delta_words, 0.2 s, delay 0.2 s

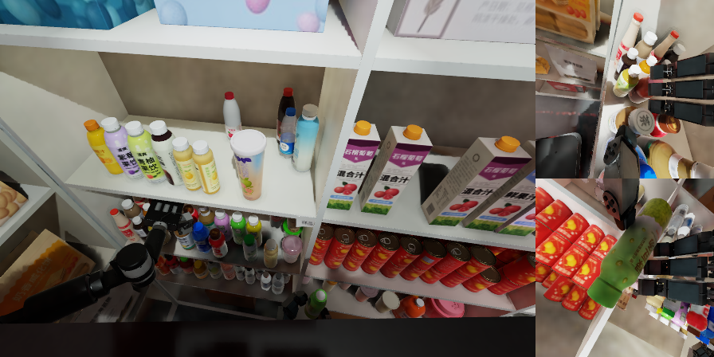R 163 875 214, 49 10 87, 87 6 -50, 27, tips -112 -59 135, -119 -122 125, -81 -124 123, -49 -130 117. L -344 778 477, -27 96 -11, -63 -9 77, 54, tips -109 62 134, -116 123 138, -92 142 135, -68 160 126. Base. Camera 951, 0 74 68, 100 0 0

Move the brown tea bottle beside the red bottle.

R right 0 close 2t500500500i500500501m500500500r500501500 L left 2 down 3 near 1 tipaway 0 close 54t496507494i504494492m542439459r539439462
